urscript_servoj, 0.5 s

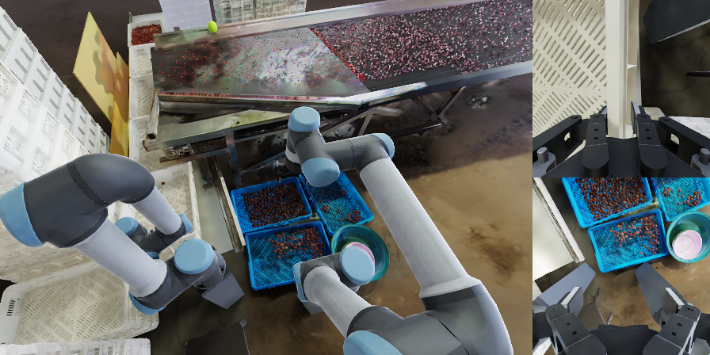R joints -205 -118 115 -89 -90 19, 250 -55 628, 3 0 -100, -3 -100 0, 85. L joints -178 -72 161 -179 -90 112, 88 535 252, 2 1 -100, -93 -37 -3, 19. Camera -191 16 1292, 56 3 -83, 5 -100 0
servoj([-3.5782, -2.0513, 2.0135, -1.5560, -1.5775, 0.3236]) # right
rq_move(0) # right
servoj([-3.1117, -1.2637, 2.8019, -3.1316, -1.5792, 1.9466]) # left
rq_move(197) # left

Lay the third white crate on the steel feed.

servoj([-3.1204, -0.9825, 2.7892, -3.4636, -1.6039, 1.9379]) # left
rq_move(255) # left
